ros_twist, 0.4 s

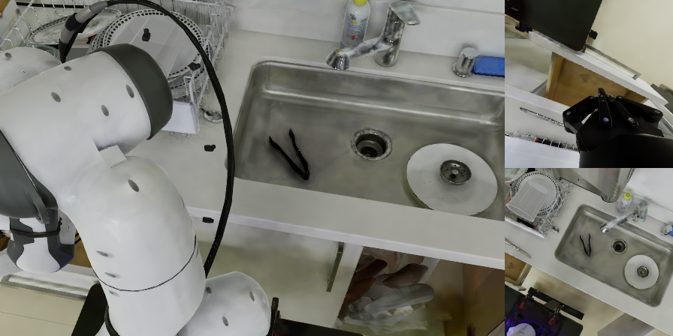R 242 374 159, 19 2 -98, -42 90 -6, 0. Camera -194 -134 1155, 57 11 -81, 18 -98 0

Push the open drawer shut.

twist: {linear: {x: -0.212, y: 0.135, z: -0.085}, angular: {x: -0.01, y: -0.45, z: 0.00}}
gripper: {position: 0.000}
